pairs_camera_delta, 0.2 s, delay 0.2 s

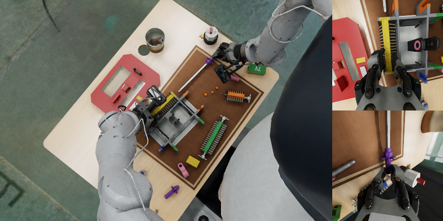R 202 -225 1135, -60 -7 80, -57 -66 -49, 14. L -38 4 1069, 46 -23 86, 67 73 -16, 17. Camera 1109, 0 -17 -98

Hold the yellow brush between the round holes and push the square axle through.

R: grip=-14 | L: position x=+1 y=+2 z=+13 rotation rx=+0.0 ry=-0.1 rz=+0.0 grip=-17
